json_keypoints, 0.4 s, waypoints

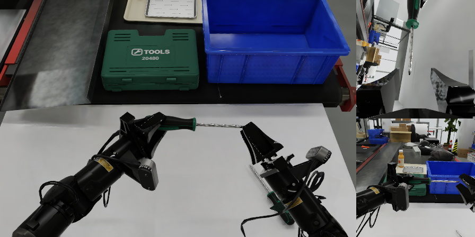R 351 -151 377, 78 53 33, -46 14 87, 53. L 383 25 363, 73 -69 -2, 8 5 100, 31. Camera 1 1 883, 61 -2 -79, -3 -100 1
{"right": {"points": [257.6, -214.8, 337.8, 368.3, -156.3, 344.9, 334.5, -145.8, 408.9]}, "left": {"points": [296.1, 106.9, 365.4, 385.5, 26.0, 387.9, 381.3, 23.2, 337.3]}}

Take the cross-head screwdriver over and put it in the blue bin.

{"right": {"points": [266.0, -209.4, 341.9, 367.3, -148.0, 367.1, 351.8, -143.3, 396.1]}, "left": {"points": [296.1, 107.2, 365.3, 384.3, 25.5, 372.5, 382.6, 24.4, 352.6]}}
